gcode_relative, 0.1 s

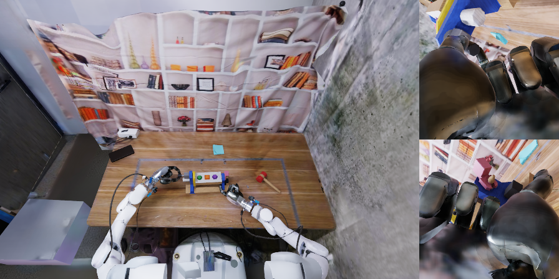R 544 -128 71, 93 12 -34, 4 -97 -23, 91, tips 31 -115 241, 30 -226 240, 36 -146 143, 59 -145 137, 72 -151 119. L 563 185 144, -2 -88 -48, 100 0 -5, 15, tips -40 161 221, -41 187 220, -21 159 126, 2 160 127, 18 171 111. Camera -65 37 1289, 62 -3 -78, -2 -100 2

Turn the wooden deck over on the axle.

T1 G91 G1 X0.0 Y0.0 Z0.0 A0.0 B0.0 C0.0 S93.9
T2 G91 G1 X0.1 Y0.5 Z0.0 A0.0 B0.0 C0.0 S11.8
